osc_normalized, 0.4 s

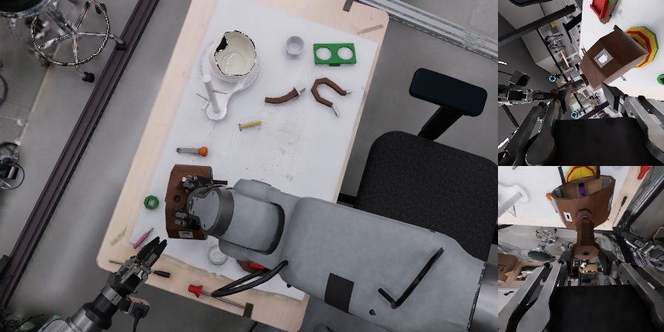R 527 -174 316, 47 23 -85, -43 90 0, 44. L 511 -72 234, 1 -97 -26, 38 24 -89, 56. Camera 399 -233 1037, 8 -11 -99, -78 -62 1

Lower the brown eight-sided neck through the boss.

[0.004, 0.004, -0.019, 0.000, 0.000, 0.000, 1.00, 0.000, 0.000, 0.000, 0.000, 0.000, 0.000, -0.12]
